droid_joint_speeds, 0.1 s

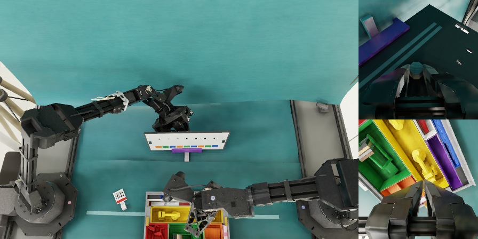R joints 4 14 8 0 66 33, -27 -54 116, 1 3 -100, 87 -50 0, 0. L joints 43 30 0 -59 63 -5, 219 -2 107, -46 -63 -62, 0 -70 72, 17. Camera -147 -4 1031, 42 3 -91, 2 -100 -2

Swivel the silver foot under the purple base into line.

[-0.08, 0.04, -0.08, -0.12, 0.04, -0.74, 1.00, 0.00, 0.00, 0.00, 0.00, 0.00, 0.00, 1.00]
